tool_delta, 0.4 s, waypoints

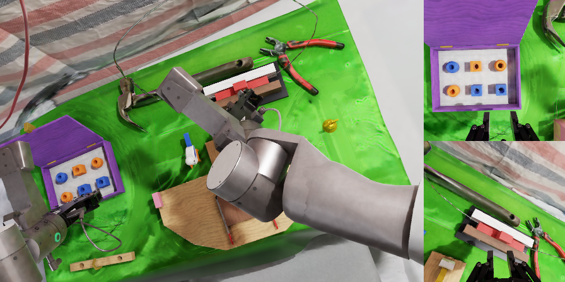R -91 614 167, -18 79 58, 72 -30 63, 20. L -394 633 -7, -12 94 32, 94 0 34, 29. Camera 713, -22 96 15, 98 22 0

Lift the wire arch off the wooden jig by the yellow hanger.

R498485489512488439501 L511505524501496499501
